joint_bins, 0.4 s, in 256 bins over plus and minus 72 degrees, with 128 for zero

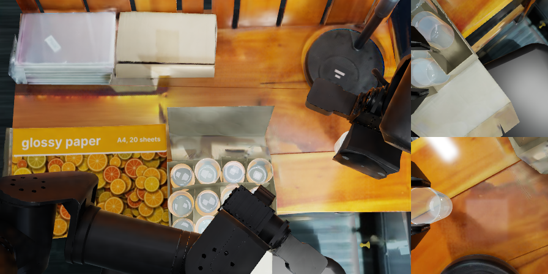R joints -66 -43 104 -96 -50 61 16, 386 -231 69, 0 0 -100, 94 -34 0, 43. L joints -32 18 -100 -111 -58 66 -87, 212 -23 83, 1 0 -100, -83 56 -1, 50. Camera 156 39 990, 23 2 -97, 9 -100 0

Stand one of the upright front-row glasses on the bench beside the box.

128 128 128 128 129 128 129 142 128 128 128 128 128 128 128 117
